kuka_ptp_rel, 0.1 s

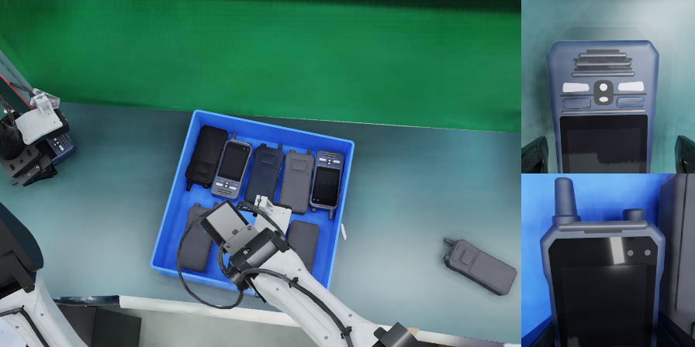R joints 44 97 59 -46 10 52, 244 -18 33, 19 -5 -98, -17 -99 2, 54. L joints 31 137 116 -69 12 79, 420 416 27, 12 -17 -98, -75 -66 2, 79. Camera 99 -20 949, 32 2 -95, 5 -100 0

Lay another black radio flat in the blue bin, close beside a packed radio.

R: PTP_REL {A1 -1.24, A2 -1.39, A3 -0.82, A4 -0.49, A5 -0.56, A6 -1.54}
R: GRIP(37.6)
L: PTP_REL {A1 0.01, A2 -0.05, A3 -0.14, A4 0.11, A5 0.00, A6 0.01}
L: GRIP(80.2)
